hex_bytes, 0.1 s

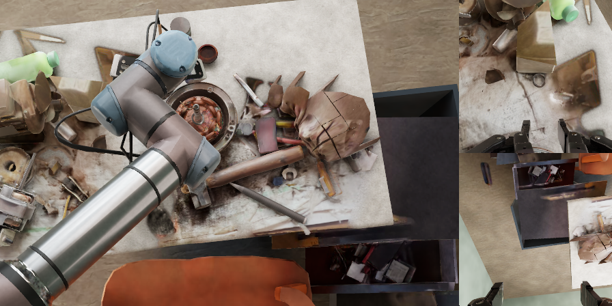R 496 843 74, 3 88 48, -100 0 6, 88. L -176 1168 360, -29 96 5, 18 0 98, 36. Camera 1276, 0 98 20, 100 0 0

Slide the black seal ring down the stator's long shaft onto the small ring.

8008008008008008000008617E88A87FD807815952
